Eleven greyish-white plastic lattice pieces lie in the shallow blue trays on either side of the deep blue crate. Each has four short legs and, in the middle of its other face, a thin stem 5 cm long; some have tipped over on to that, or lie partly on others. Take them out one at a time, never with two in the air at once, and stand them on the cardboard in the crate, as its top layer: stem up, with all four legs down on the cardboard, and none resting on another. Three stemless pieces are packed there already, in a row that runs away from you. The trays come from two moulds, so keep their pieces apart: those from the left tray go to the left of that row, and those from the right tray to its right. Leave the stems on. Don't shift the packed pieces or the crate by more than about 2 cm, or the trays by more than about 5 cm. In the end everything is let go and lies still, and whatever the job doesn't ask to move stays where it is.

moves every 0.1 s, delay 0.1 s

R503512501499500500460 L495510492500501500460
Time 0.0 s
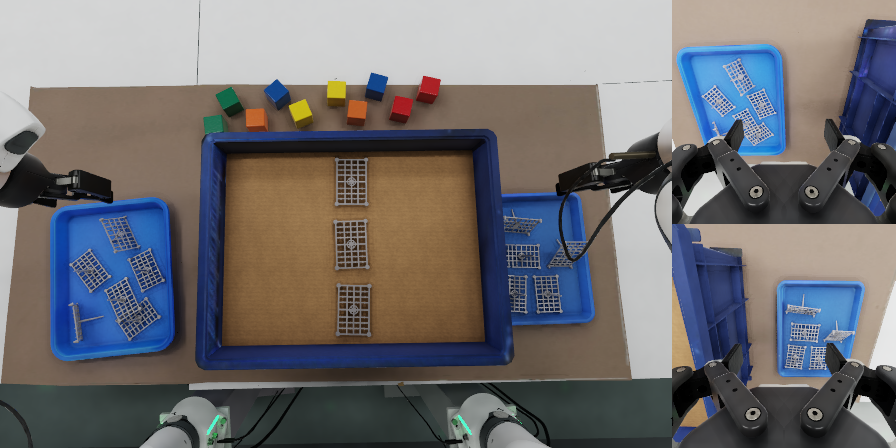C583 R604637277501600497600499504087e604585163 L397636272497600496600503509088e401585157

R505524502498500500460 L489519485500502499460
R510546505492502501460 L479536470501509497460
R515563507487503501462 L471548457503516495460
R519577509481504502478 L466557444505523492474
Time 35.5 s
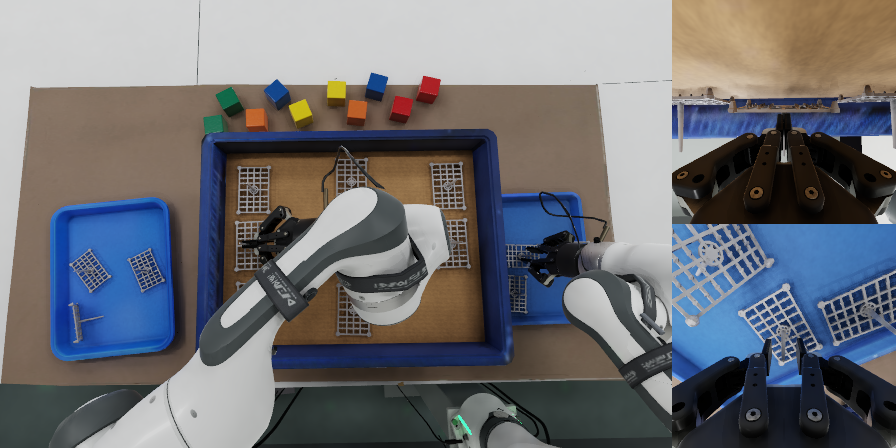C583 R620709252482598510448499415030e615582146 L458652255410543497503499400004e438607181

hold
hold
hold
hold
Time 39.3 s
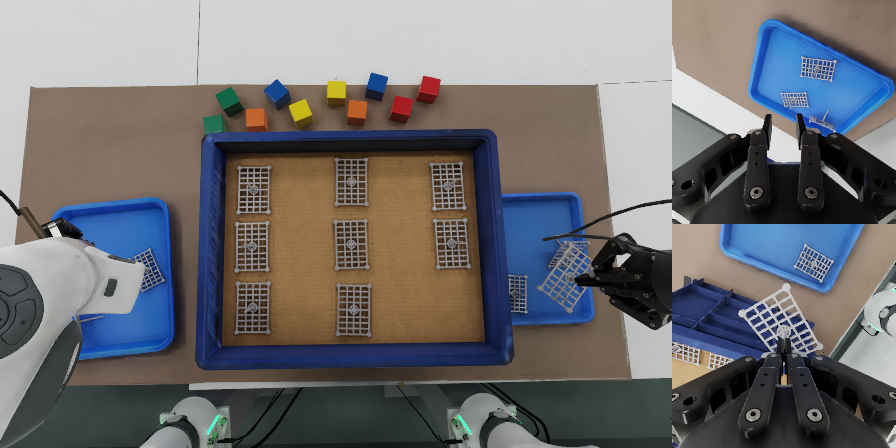C583 R593629239484599494542502409004e621583129 L393642249458590514545534417030e401583122

R418491487496458499496 L426553472513489467500
R414510485495459500496 L429553473512489466500
R420528484495466500496 L432553475511489466500
R427538484495473501496 L434553477510488466500
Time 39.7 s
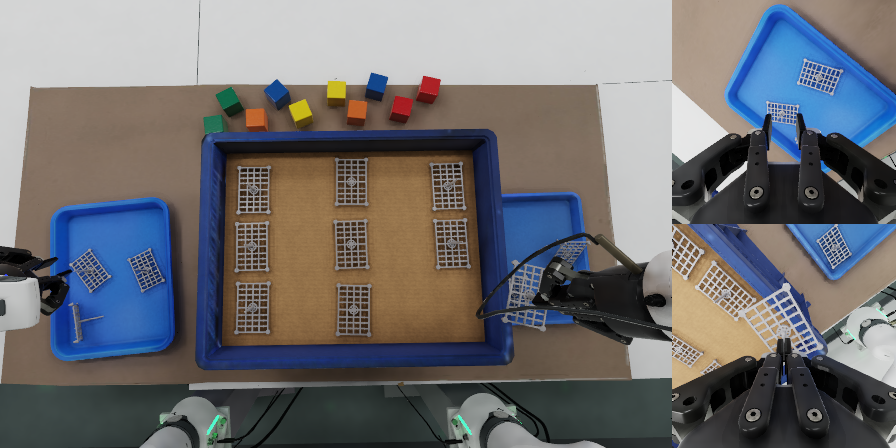C583 R570623232488599488576501435004e617582134 L368657243487597522568525431030e394586111

R451548489496483501496 L437555481508490469500
R471556494497491501496 L439557484507491472500
R488553496498496501496 L450563494505495480500
R496547496 L460569502503498487500
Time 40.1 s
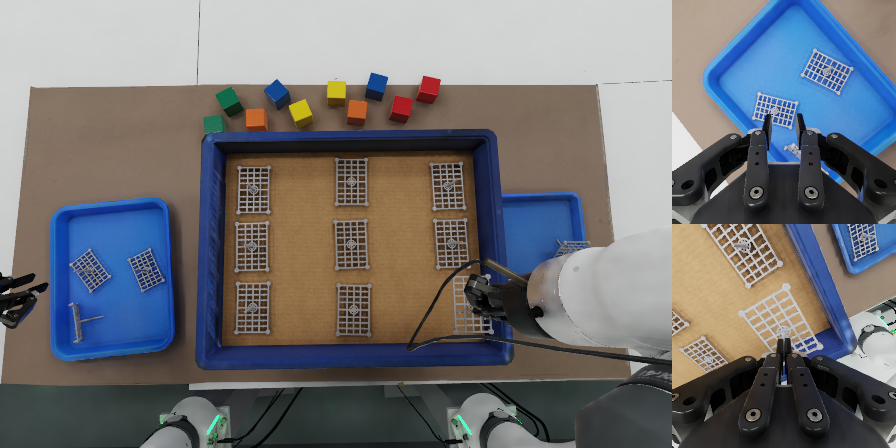C583 R556634229492598482587498450004e614582137 L346673236515594531582506443030e387587111

R499538495 L482569512501501494500
R500532495 L499567517499502498500
R502527495 L508556517499503500500
R502523494 L510547514499504501500
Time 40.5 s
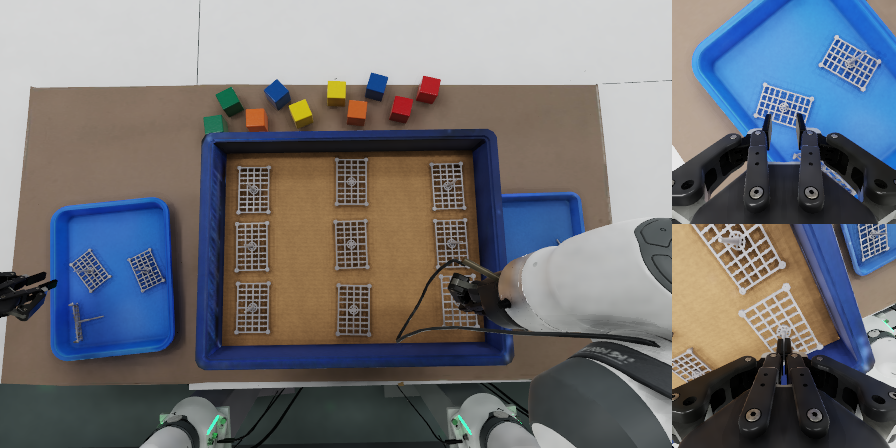C583 R555645229493598481587497451004e614582137 L338691237522591534585499447030e382585123

R502520494 L508537509500504501500
R502518494 L506531505500504501500
R502513495 L505525503501503500500
R501510496 L506523502501503500500
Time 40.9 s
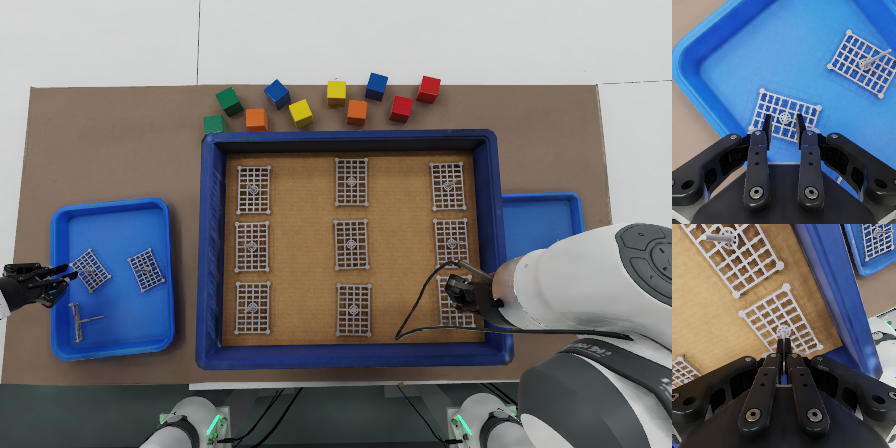C583 R555649228492598481587497451004e614582136 L340701241522592532584499446030e383584134

R501507497 L505520502502503500500
R501506497 L505518501501503501500
R501506498 L505514500501504501500
R501506498 L504510499501504501500
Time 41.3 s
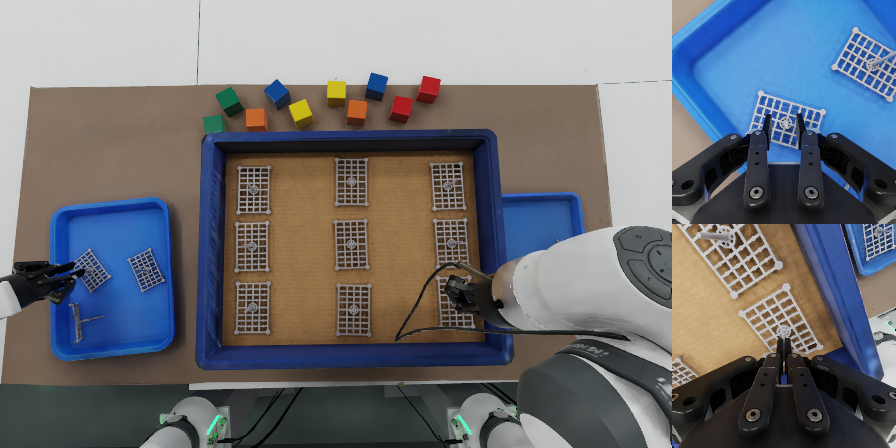C583 R556650228492598481587497451004e615582136 L341706242522592532584499446030e383584139

R500505497 L504507499501503500500
R500503497 L503506498502503500500
R499501498 L503505498502503500500
L503505498
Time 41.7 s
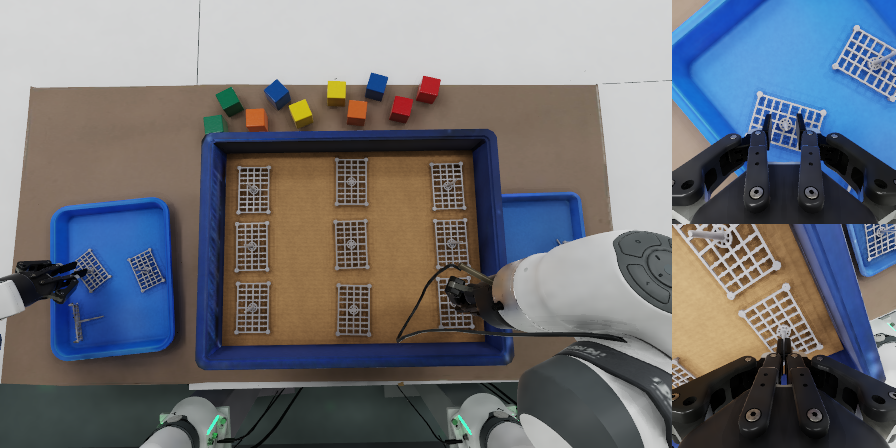C583 R556652227491598481587498451004e615582135 L341707242522592532584499446030e384584141

L503504499
L503502500
hold
hold
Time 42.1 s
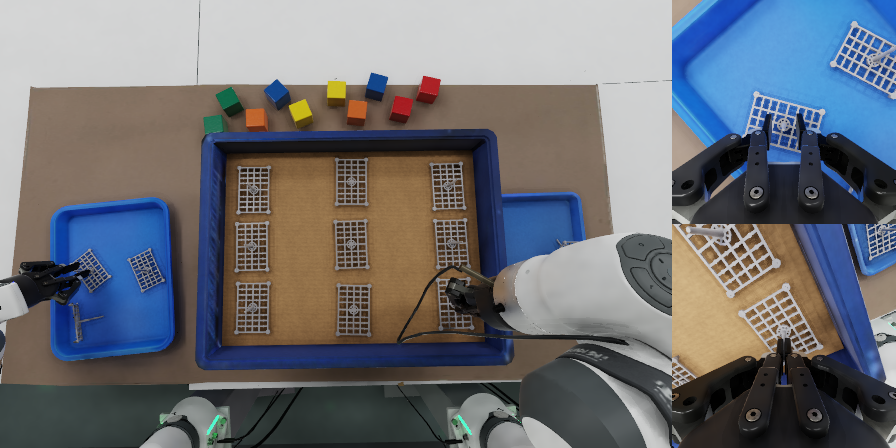C583 R556651227491598482587499451004e616582134 L342708242522592533583500444030e383584141

hold
hold
R500500501500500500525 L500499500500500500470
R500500501500500500526 L500499500500500500470
R500500501500500500525 L500499500500500500472
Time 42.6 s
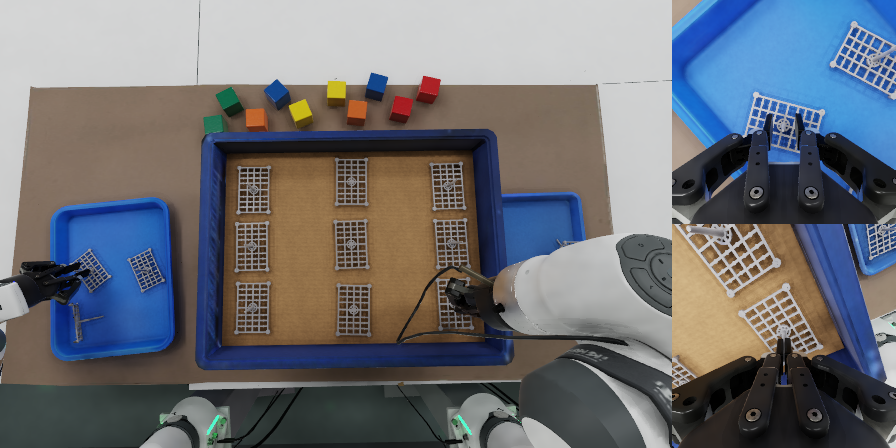C583 R556651227491598482587499451011e616582134 L342708242522592533583500444020e383584141

R500500501500500500512 L500499500500500500487
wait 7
R501486501
R501472502
R514455502500505500500 L500485500
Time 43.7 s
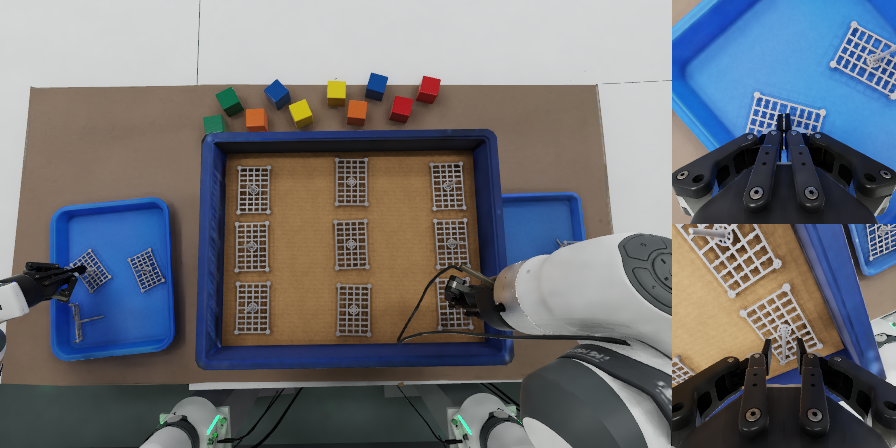C583 R556650227490598482587500451030e616582134 L342708242522592533583500444004e383584140

R528443500500509501500 L501471500
R553454498500520502500 L510447503
R573468494500529503500 L522426505
R584498490499536505500 L538415507502500496496
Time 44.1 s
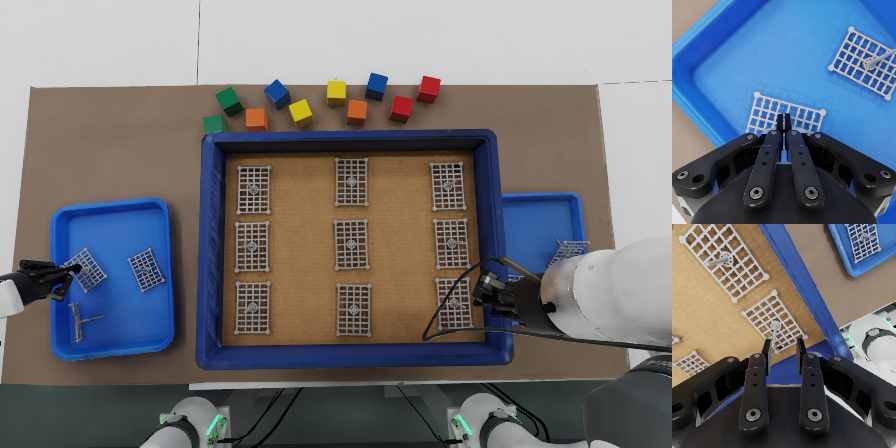C583 R564637230487598485582502443030e617583132 L343702243520593531582501443004e383584136

R588521487498539506500 L549413508502500497496
R581546485497540507500 L558420508500502498496
R573562486497540508500 L563428508498505499496
R564572487496540509500 L565435509497508500496
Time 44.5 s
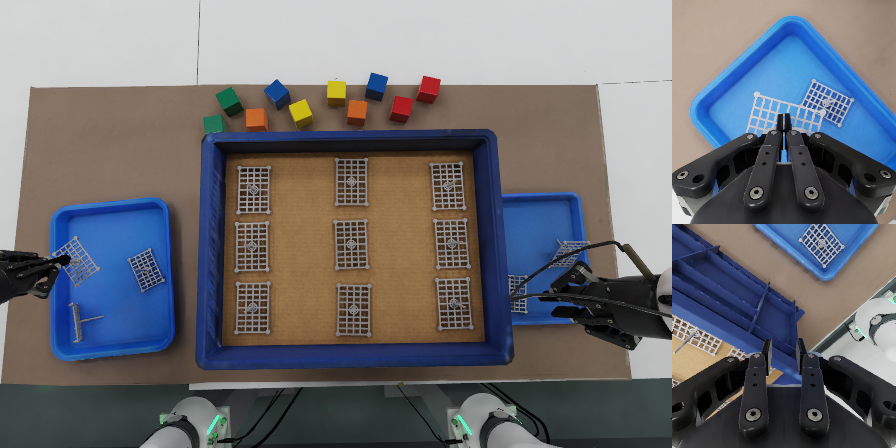C583 R591641230476597490556505417030e621585120 L358676248523591534581501441004e384585120

R558576488495540509500 L563439511496510501496
R552578489494539510500 L564441513496511502496
R548578490493538511500 L566442515496512502496
R538580491493531510500 L570445517496513501496
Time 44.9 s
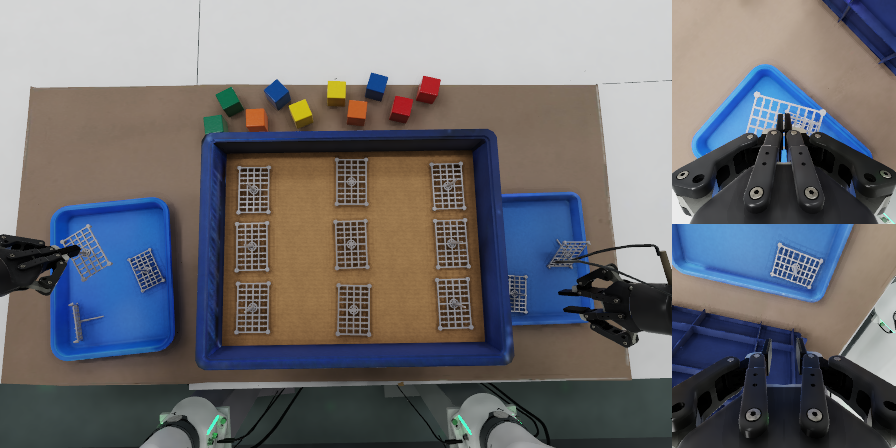C583 R611664229466594498519505402030e622587113 L378656253526591531574502433004e386585116

R530582494494525508500 L572448518495513501496
R511578498495516505500 L575454520495513500496
R496573500495509502500 L578460525495513500496
R488560501496503501500 L583469529495513500496
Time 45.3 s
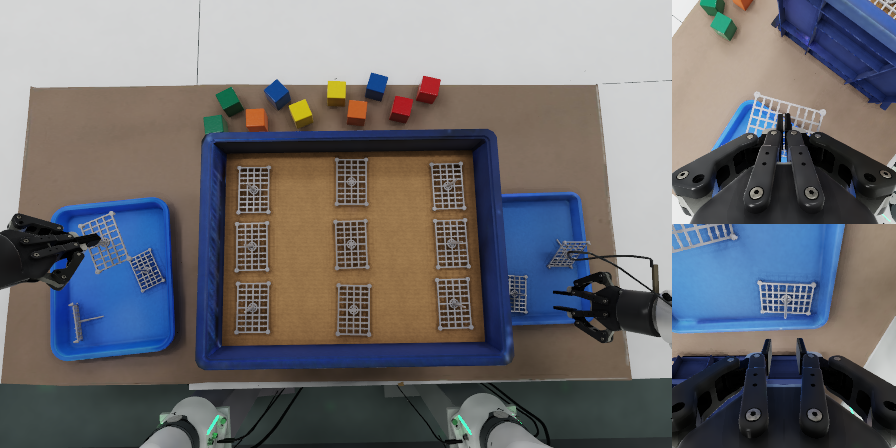C583 R619686227458591505494502400030e622587114 L400639257529592527563503422004e387585120

R486549502497500500500 L586475531495512500496
R488537502 L589483532495512500496
R489530502 L590488532495512500496
R490525502 L591496532495513500496
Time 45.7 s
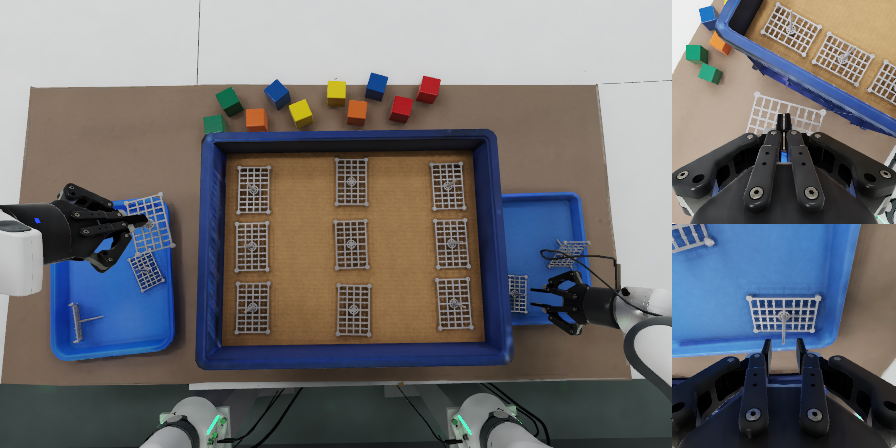C583 R616700227458591504492500400030e621585122 L426630264533592523550503414004e391583131

R491522502 L592501531495513500496
R492519501 L592506532496513499496
R493517501 L593508532496513499496
R495512501 L590512532497512500496
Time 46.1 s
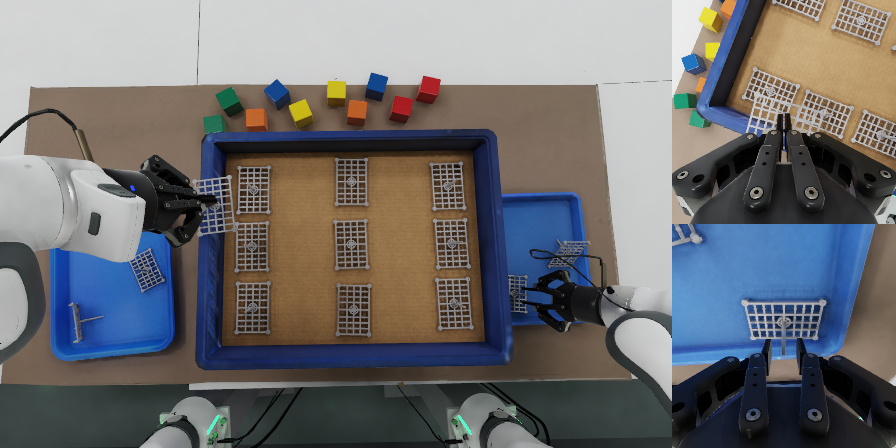C583 R614706227458591504492500400030e620584125 L454628272537591517539502408004e400583145

R496509501 L589514532497510500496
R496506501 L571524527498507501496
R496505501 L554533523497504501496
R496505501 L531537517498502500496
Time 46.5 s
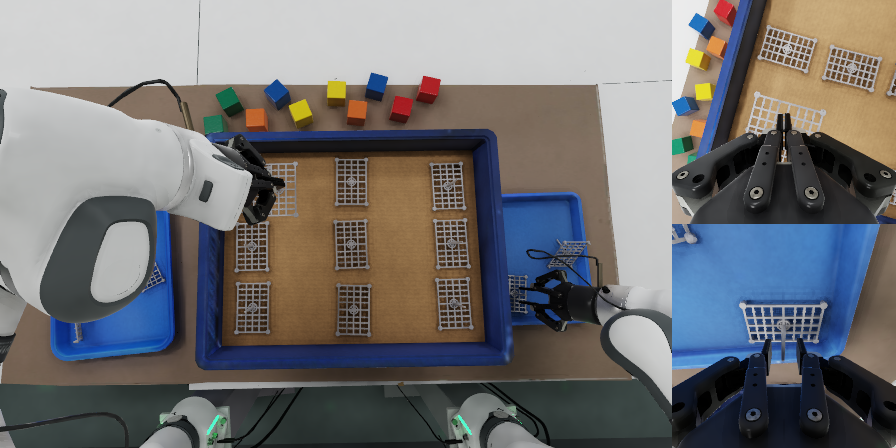C583 R614707227458591503492500400030e620584127 L478633279538592513529501404004e411586159

R496505501 L516536513
R497504501 L507532508
R498503501 L503529504
R500502501 L502527501
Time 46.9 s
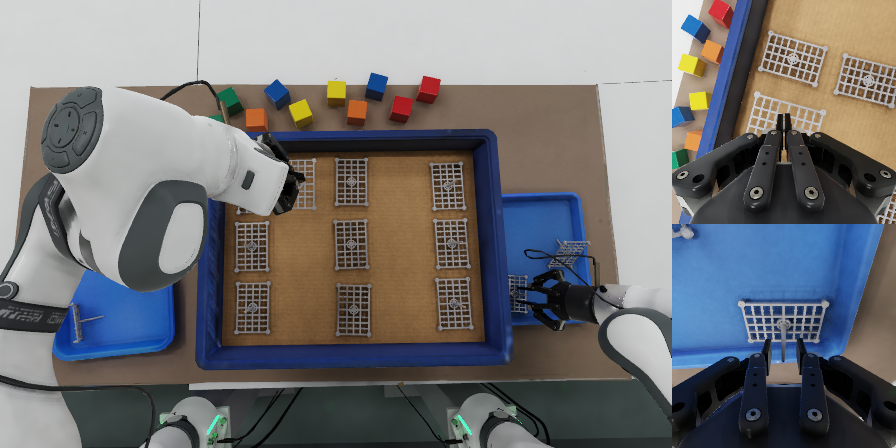C583 R613708227458590503493500400030e621584128 L483642284537592512529501404004e415588164

L503526501
R501499501 L503524500
R501498501 L503522501
R501498501 L504517500
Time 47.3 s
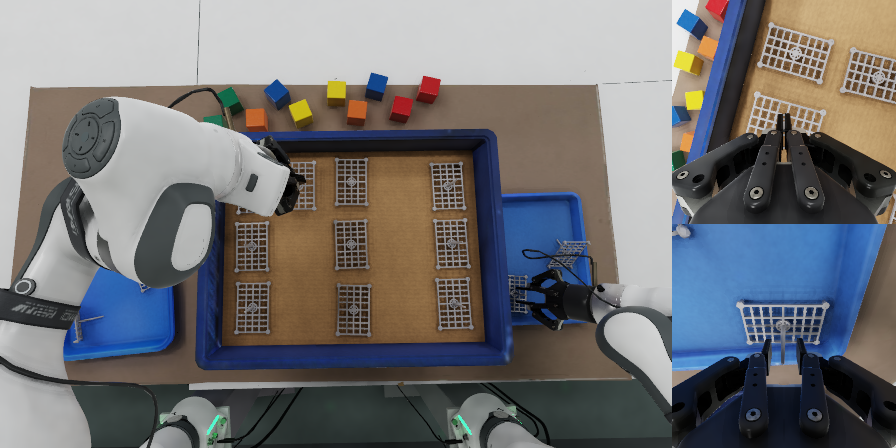C583 R613709227458591502493499400030e621584129 L483647284538592512529501404004e415588164

R501498501 L504513500
R501498501 L504510500
L504509500
L504509500
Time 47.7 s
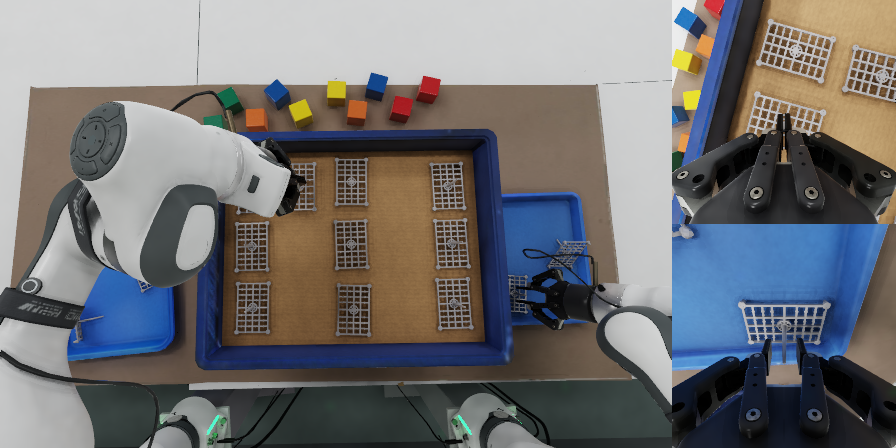C583 R613708228458591503493500400030e621584129 L483649284538592512529501404004e415588164

L503509501
L502507501
L501504501
hold
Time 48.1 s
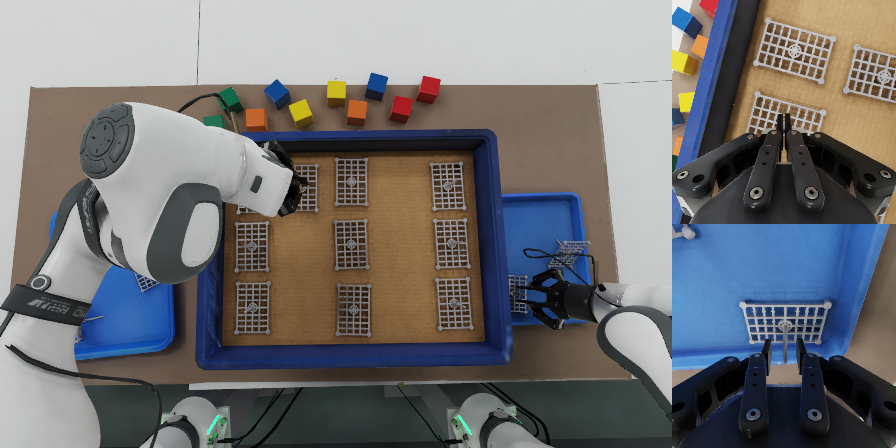C583 R613708228458591503493500400030e621584129 L484651284538592511528500404004e416589165

hold
hold
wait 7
R501500500500500500470 L500498499500500500526
R501500500500500500470 L500498499500500500526
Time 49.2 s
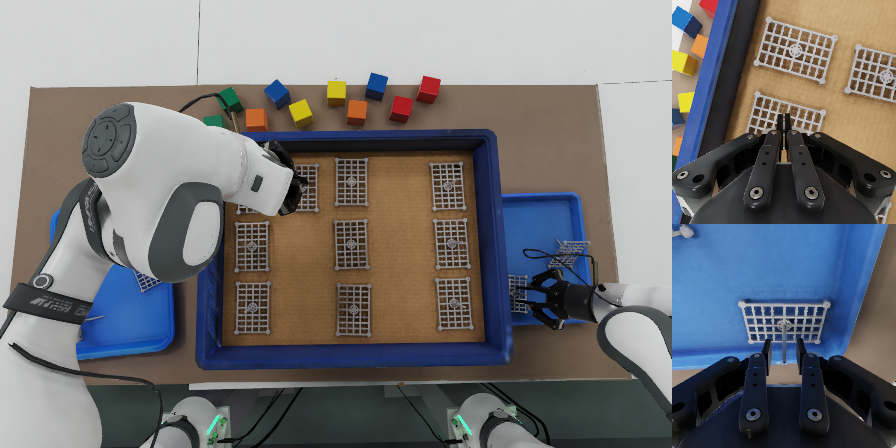C583 R613708228458590502493499400029e621584129 L484651284538592511528500404004e416589165

R501500500500500500472 L500498499500500500525
R500500500500500500490 L500498499500500500513
hold
hold
